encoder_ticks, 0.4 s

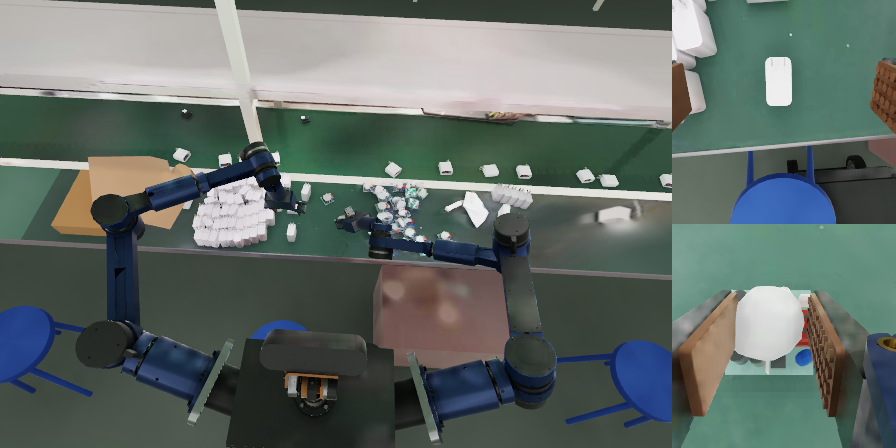R joints -13 72 -76 -133 -39 -120, 612 -30 56, 53 36 -77, 56 -83 0, 31. L joints -12 58 -74 88 -74 123, 545 161 192, 32 -2 -95, -6 -100 0, 74. Camera -125 -29 1229, 52 2 -85, 7 -100 2
1905,2864,1188,537,1603,687,31,1906,2705,1206,3047,1204,3452,74

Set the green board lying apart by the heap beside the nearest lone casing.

1923,2948,1232,628,1652,520,0,1906,2705,1206,3047,1204,3452,75
